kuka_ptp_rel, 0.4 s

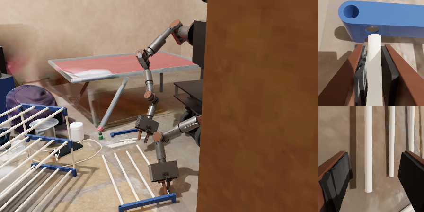R joints -37 93 -18 -52 16 31 21, 445 -5 87, 47 45 -76, 85 0 53, 44. L joints -108 -90 119 -44 22 82 -138, 468 496 37, 4 62 -78, 100 2 6, 11. Camera 942 1677 958, -32 -88 -34, -94 34 0

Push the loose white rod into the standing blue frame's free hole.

R: GRIP(43.9)
L: PTP_REL {A1 0.29, A2 0.24, A3 -0.07, A4 -0.63, A5 -0.02, A6 0.20, A7 0.21}
L: GRIP(0.0)
